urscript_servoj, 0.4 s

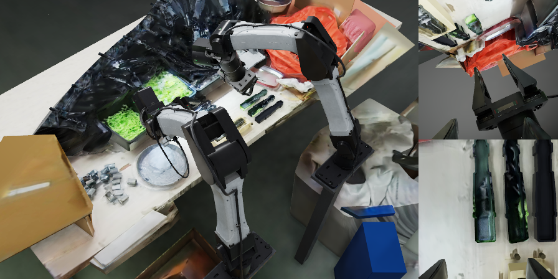R joints 19 119 101 -83 21 114, 355 -168 101, -5 -40 -91, -100 6 3, 50. L joints -10 104 66 -24 63 -97, 353 13 140, 5 -91 -40, 92 -11 38, 43. Camera -243 588 1083, 43 -44 -79, -70 -71 1
servoj([0.3390, 2.0844, 1.7557, -1.4408, 0.3714, 1.9983]) # right
rq_move(125) # right
servoj([-0.1791, 1.8178, 1.1551, -0.4155, 1.0993, -1.6925]) # left
rq_move(144) # left

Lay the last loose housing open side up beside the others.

servoj([0.3382, 2.0873, 1.7635, -1.4428, 0.3878, 1.9982]) # right
rq_move(124) # right
rq_move(141) # left
